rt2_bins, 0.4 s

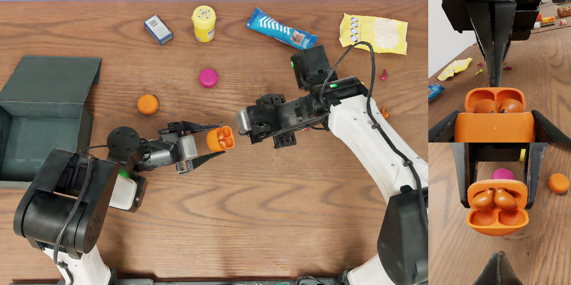R 315 -38 152, -2 73 -68, 95 23 23, 0. L 299 21 146, 23 -97 -1, -94 -22 -25, 49. Camera 31 31 906, 33 -1 -94, -1 -100 1

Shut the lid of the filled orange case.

0 128 136 116 145 133 132 255 128 128 128 128 128 128 149
